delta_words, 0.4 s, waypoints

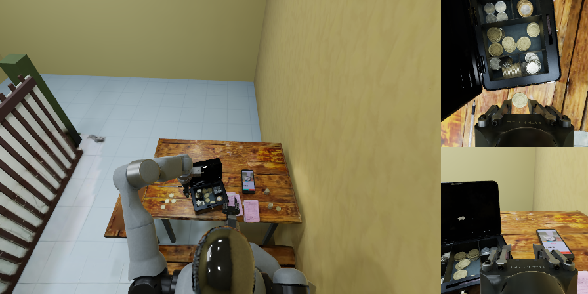R 89 1130 615, 4 30 95, 100 0 -4, 39. L -162 1150 639, 0 100 0, 12 0 -99, 29. Camera 1252, 2 75 66, 100 -3 0

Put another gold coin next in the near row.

R tipaway 0 open 1 L left 95 down 39 near 23 cw 5 close 29
